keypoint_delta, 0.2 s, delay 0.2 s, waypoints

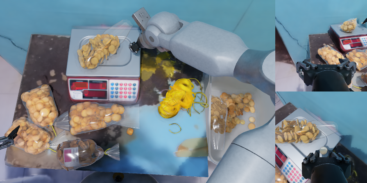R -14 843 498, -29 89 35, 77 0 64, 29. L -462 834 190, 20 57 80, 97 0 -24, 102. Camera 992, 0 94 34, 100 0 0

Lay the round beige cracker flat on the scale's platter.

R475506483505501502493501493
